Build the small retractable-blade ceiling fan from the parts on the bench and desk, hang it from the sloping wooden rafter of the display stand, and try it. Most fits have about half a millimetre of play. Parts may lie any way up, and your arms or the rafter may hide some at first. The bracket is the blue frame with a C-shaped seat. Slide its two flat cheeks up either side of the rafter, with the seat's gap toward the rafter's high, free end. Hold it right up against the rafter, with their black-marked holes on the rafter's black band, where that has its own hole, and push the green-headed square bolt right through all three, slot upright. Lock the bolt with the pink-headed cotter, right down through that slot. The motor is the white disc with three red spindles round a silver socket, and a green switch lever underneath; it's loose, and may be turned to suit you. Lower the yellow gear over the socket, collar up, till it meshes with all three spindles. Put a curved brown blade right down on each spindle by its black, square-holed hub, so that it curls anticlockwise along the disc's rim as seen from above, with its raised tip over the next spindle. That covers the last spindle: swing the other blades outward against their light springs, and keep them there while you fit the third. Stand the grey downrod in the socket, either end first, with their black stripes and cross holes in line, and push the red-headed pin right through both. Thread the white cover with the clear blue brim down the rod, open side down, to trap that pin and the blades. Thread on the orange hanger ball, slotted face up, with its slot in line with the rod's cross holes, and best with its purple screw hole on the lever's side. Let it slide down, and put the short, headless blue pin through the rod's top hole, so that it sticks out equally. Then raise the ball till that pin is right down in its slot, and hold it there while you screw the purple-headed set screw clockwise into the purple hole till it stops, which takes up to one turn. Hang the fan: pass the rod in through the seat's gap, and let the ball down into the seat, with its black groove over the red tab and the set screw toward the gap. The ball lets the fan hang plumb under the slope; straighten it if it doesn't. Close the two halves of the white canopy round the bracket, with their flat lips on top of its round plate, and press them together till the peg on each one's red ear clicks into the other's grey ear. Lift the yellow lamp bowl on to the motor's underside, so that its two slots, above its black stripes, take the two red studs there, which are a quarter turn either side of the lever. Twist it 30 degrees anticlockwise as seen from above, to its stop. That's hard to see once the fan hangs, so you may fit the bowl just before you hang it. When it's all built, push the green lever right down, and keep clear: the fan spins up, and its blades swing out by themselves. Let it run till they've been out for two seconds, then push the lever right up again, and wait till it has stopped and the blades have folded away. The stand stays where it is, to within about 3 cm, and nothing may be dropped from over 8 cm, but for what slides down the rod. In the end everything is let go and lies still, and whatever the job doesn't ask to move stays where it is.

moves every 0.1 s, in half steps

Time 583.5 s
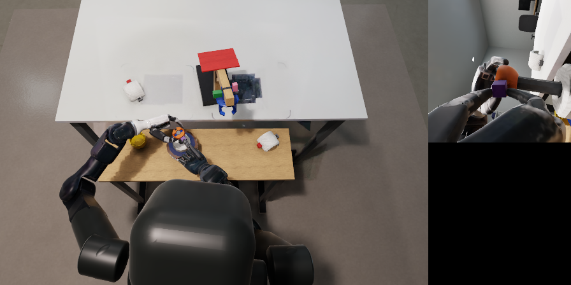C568 R471748354439478576491598520016e530758272 L466746361580552470536497593046e389730300

R496494498489500513490e580484570
R498494500490498509490e570482564
R500494502
R498494502
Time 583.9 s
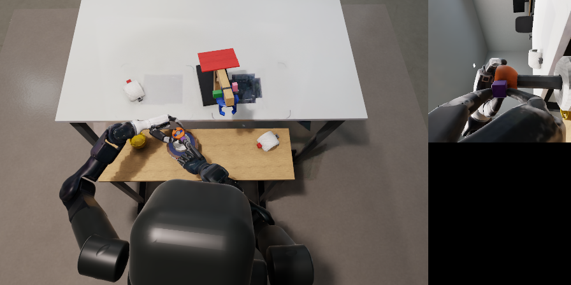C568 R470748354441480578485598514016e539756280 L466747361580552470536498593046e389730300

R498496500
R498494500
R498494500
R498496500
R498496500
R498494500
R498494500
R498496500
R498496500
R498494500
R498494500
R498496500496500506490
R498494500493500510490
R498494500489500513490
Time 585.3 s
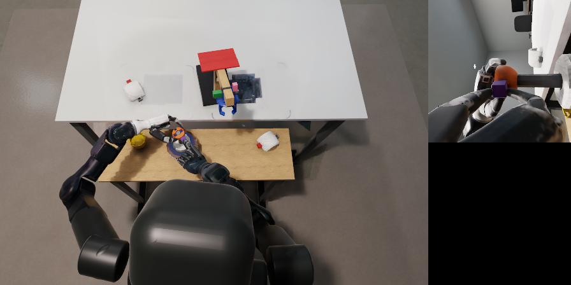C568 R471748354441481578481598510016e540756280 L466746361580552470536498593046e389730300

R498494502489500515490e507496512
R500494502494500508490
R500494502
R498494502
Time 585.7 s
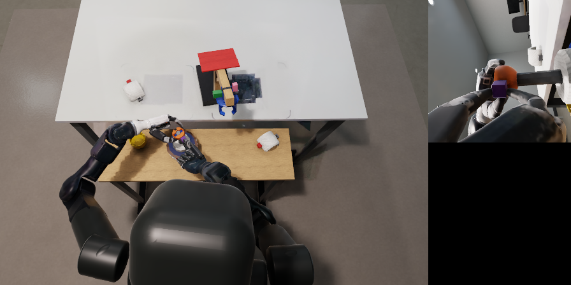C568 R471748354442481579477597506016e540756281 L466746361580552470536498593046e389730300

R498494502
R498494502
R498494500
R498494500
R498494500
R498494500
R498494500
R498494502
R498494502
R498494500
R498494500496500506490
R496496498491500513490
R498496500487500515490
R500496502487502515490e504496508
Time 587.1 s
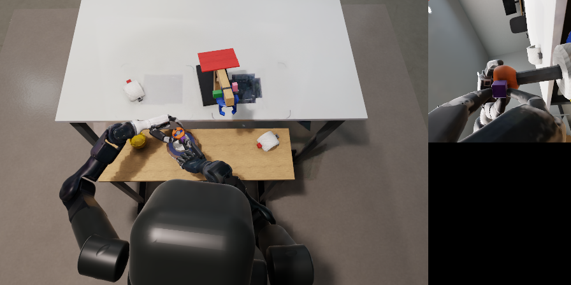C568 R471748354444483581470595499016e540756281 L466746361580552470536498593046e389730300

R500496502493502510490e506496508
R500496502
hold
R498496502
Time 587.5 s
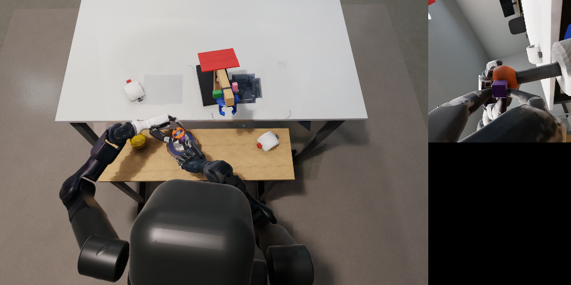C568 R471748354444483581467594497016e541755282 L466746361580552470536498593046e389730300

R498496502
R498496502
R498496502
hold
R498496502
hold
R500496502
R498496502
R498496502
R498494502492500508490
R498492500485502517490
R498494502481504519490
R498496500481504519490e498498502
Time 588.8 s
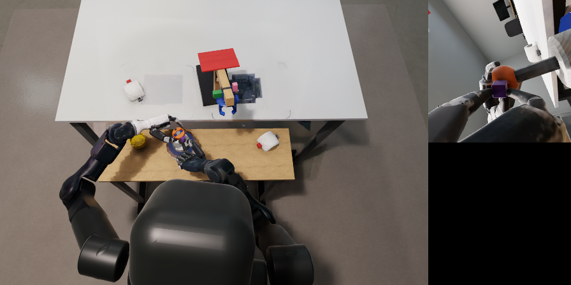C568 R471748354447486584458590488016e540755281 L466746361580552470536498593046e389730300

R498496500489502513490e502498504
R498496502
R498496502
R498496502
R498496502
R498496502
R498496502
R498496502
R498496502
R498496502
R498496502
R498496502
R500496502
R498496500496502506490
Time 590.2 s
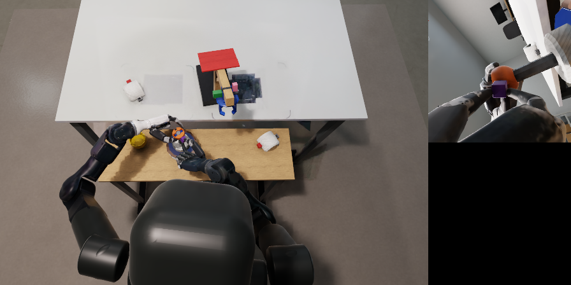C568 R471748354448488584455588485016e540755282 L466746361580552470536498593046e389730300

R496496500491500513490
R496496500487500517490
R498496502485502519490
R498496500491502513490e508498506
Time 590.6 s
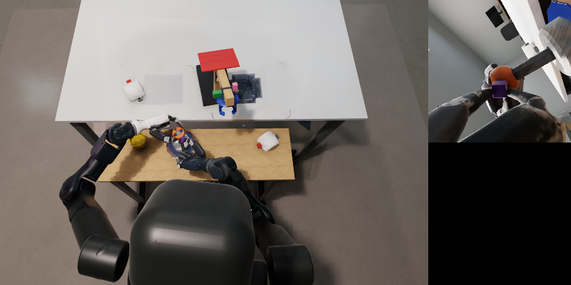C568 R471748354449490585447582478016e540755281 L466746361580552470536498593046e389730300

R498496500498502506490e510496507
R500496502
R500494502
R500494502
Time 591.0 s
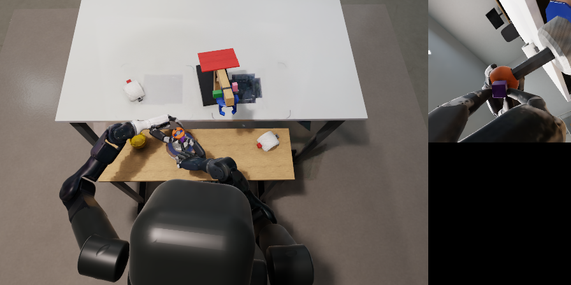C568 R471748354450490586446581478016e541755282 L466747361580552470536498593046e389730300

R500494502
R500496502
R500494502
R500494502
R500494502
R500494502
R500494502
R500494502
R498494500494500506490
R498494500491500511490
R498494500487500515490
R498494502485500519490
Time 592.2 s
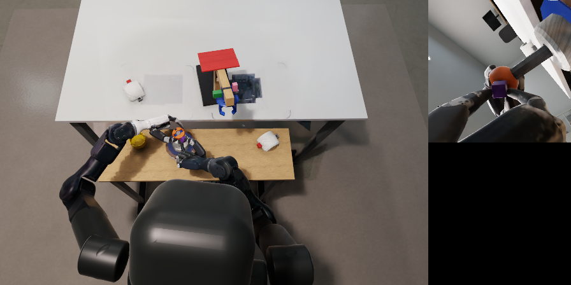C568 R471748354450493586441576472016e541755282 L466747361580552470536498593046e389730300

R498494502491502513490e508498506
R498494500498502506490e510496507
R500492502
R500492502
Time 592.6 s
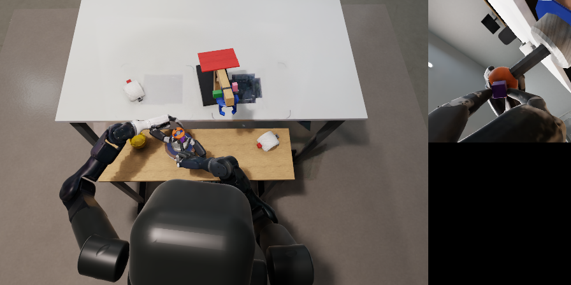C568 R471748354451493587438573470016e542755282 L466747361580552470536498593046e389730300

R500492502
R500492502
R500494502
R500494502
R500492502
R500492502
R500492502
R500494502
R500492502
R498492500508500494490
R498492498515500487490
R498494498519498481490
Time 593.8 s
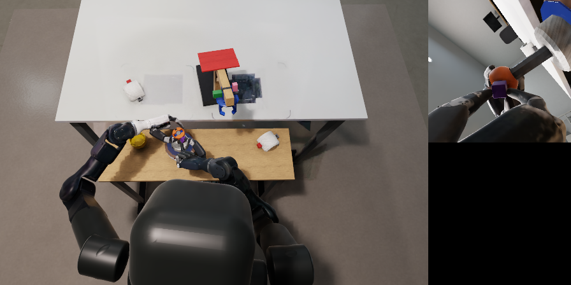C568 R471748354450491586443578475016e543755283 L467746360580552470536498593046e389730300

R498494498519498481490
R498496498511498489490
R498496498
R498496498
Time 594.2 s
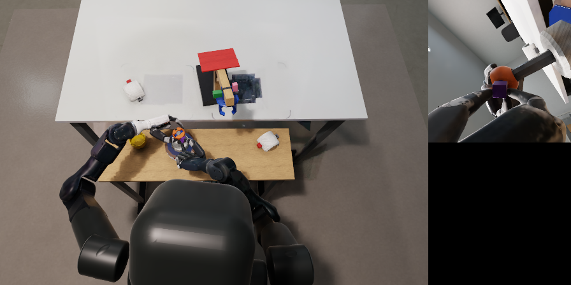C568 R471748354449490586448583479016e544754284 L467746360580552470537497593046e389730300

R498496498
R498496498
R498496498
R498496498
R498496498
R498496498
R498496498
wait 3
R498498500500500500529
R498498500500500500529
R498498500500500500518
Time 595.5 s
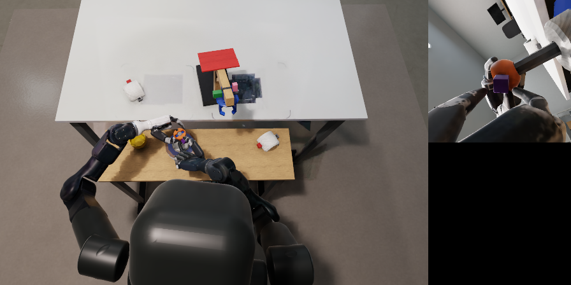C568 R469746353448488584448583480032e543754284 L468746360580551469538497593046e390730300

R508510504498502498505 L492502504
R510512503 L492502504
R508510504 L492502504
R504508502 L494502504
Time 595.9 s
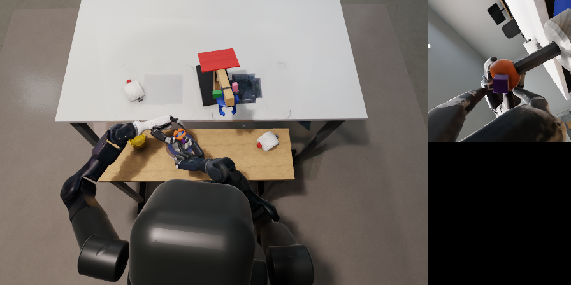C568 R469746353448488585448583480033e543754285 L468746360580551469538497593046e390730300

R502504500 L494502504
L496500502
hold
hold
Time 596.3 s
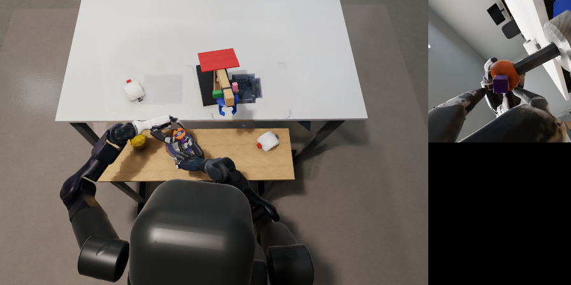C568 R469746353448488585448583480033e543754284 L467746360580552469537497593046e389730300

hold
R506502494 L500500502500500500514
R511500487 L500500500500500500507
R515502483 L500500502500500500511
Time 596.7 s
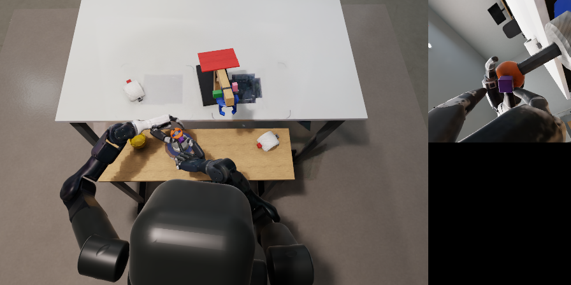C568 R470745352448487585448583480033e544754283 L467746360580552470537497593048e389730300

R517504483 L500502500500500500512
R515504483 L500504498498500500506
R509504489 L500504498
R510504491
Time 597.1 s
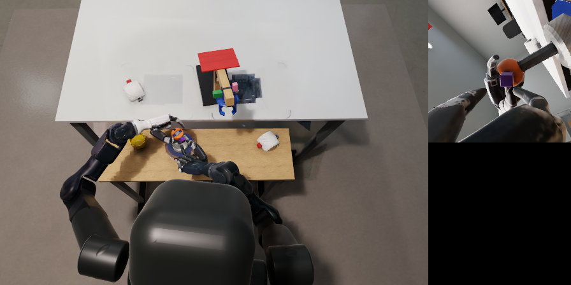C568 R472745350448487585447583480033e546755281 L467746360580551470537497593053e389730300

R509504489
R511504487
R513504487 Le492490502
R510504491 Le492488502
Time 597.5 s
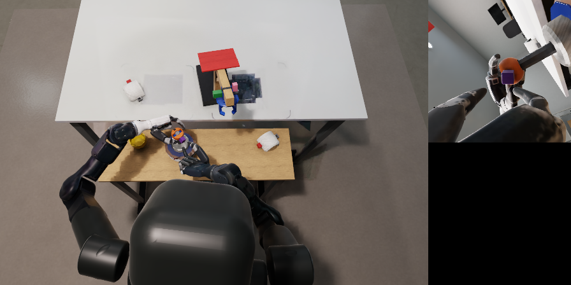C568 R474745348448487585447583480033e547756280 L468746360580551469538498593053e389729300

R506504496 L496500502
R502504498 L498496504
hold
hold
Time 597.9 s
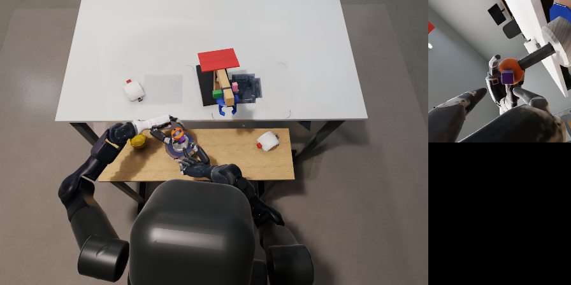C568 R474746347448488585448583480033e548756280 L467746360580551469538497593053e389728301

hold
hold
hold
hold
R511502481 L500480500
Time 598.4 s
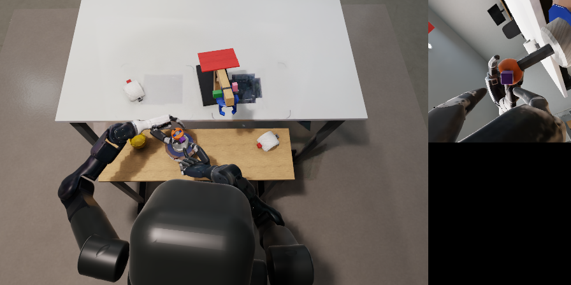C568 R474746347448488585448583480033e548756279 L467745360580551469537498593053e388728301

R522504465 L500456500
R532510458506500492500 L494442492512506507500
R540514460513502483500 L489436483523512513500
R546514467521504477500 L479450475529514516505
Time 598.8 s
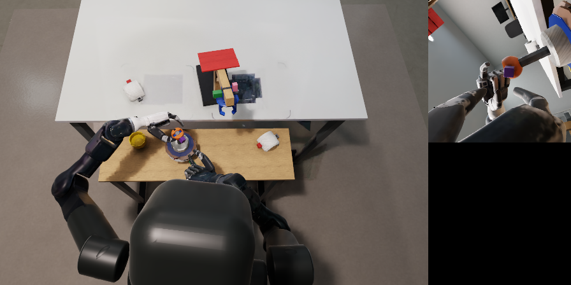C568 R480746340448485584454588487033e553758273 L467736358576557470542491590053e385723302

R551514477525504475500 L470464472531516518505
R553512483525502473500e536504462 L464480468531518520507e455456484
R555506487525502473500e534504462 L460488470531516520506e455458480
R555506489523504473500 L457496474531516522507
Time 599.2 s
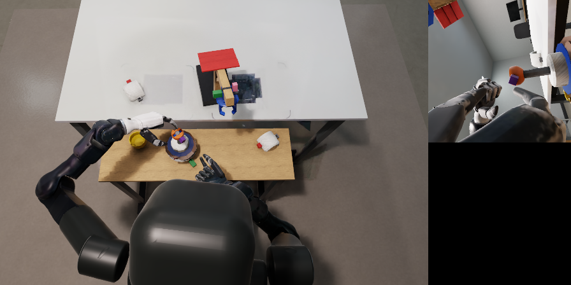C568 R490747337448479583471596506033e561758267 L461732352565572476554478581058e377716299

R556506491522502471500 L457500474531516520506
R556506493522502471500 L457508474531516520507
R558504495522504471500e536494470 L457514476529514518505
R558502497522504471500e532496464 L457520478529514518506
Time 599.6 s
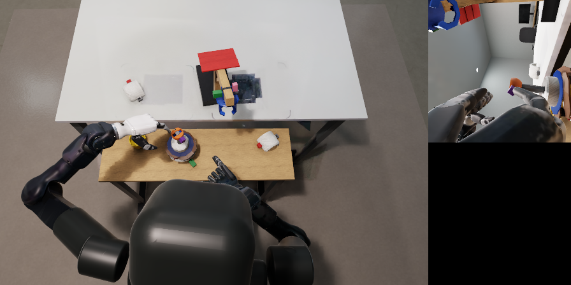C568 R501747337445476580491597523033e569757263 L453732348552584487566469568063e371711294

R558502497522504471500 L457522480529516520506
R560502497522504469500 L457526482527516521507
R560500497520504469500 L457526484527514519506
R550498495518508469500e518496469 L455532488529514518507
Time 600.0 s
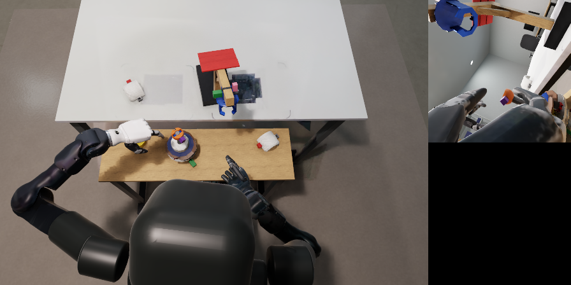C568 R513747337444476579514592538033e575755257 L446737346539592502578466552069e367709289

R540494496516510469500e488510459 L455534488529516518505
R536496494512512471500 L455540490527516519506
R532496490511514473500 L456542494525514519505e479472473
R536496492511512473500 L456546498525514517506e477454483
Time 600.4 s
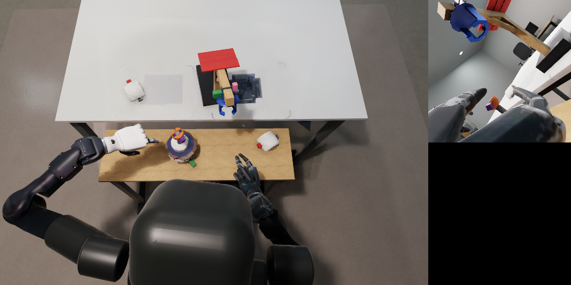C568 R522745337445479581538580546033e569758248 L439744345530594518587466534075e364707284

R540494496509508474500 L452548501527514521505
R552488501512506469500 L452544509529514520506
R560486503514506465500e562476501 L456546510527514519505e491484490
R560492503516504465500e572470498 L457556512525514519505
